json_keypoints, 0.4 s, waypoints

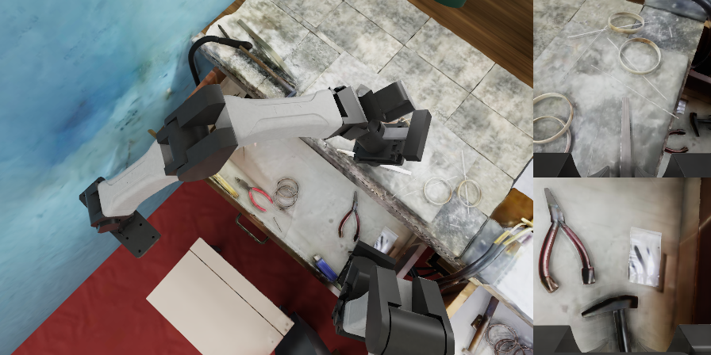R 288 -195 -196, 61 4 -79, 21 -97 12, 31. L 480 -25 16, 27 -59 -76, -91 -41 -1, 27. Camera 149 -7 755, 18 17 -97, 68 -74 -1
{"right": {"points": [214.5, -199.9, -100.9, 282.7, -170.8, -198.7, 293.5, -220.1, -192.6]}, "left": {"points": [448.0, 46.0, 107.5, 458.9, -34.7, 16.2, 502.0, -15.5, 16.6]}}

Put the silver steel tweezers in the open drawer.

{"right": {"points": [216.5, -199.0, -102.8, 291.2, -182.3, -195.8, 295.4, -201.8, -193.7]}, "left": {"points": [447.8, 46.1, 107.3, 470.4, -28.2, 15.3, 488.6, -20.1, 15.4]}}
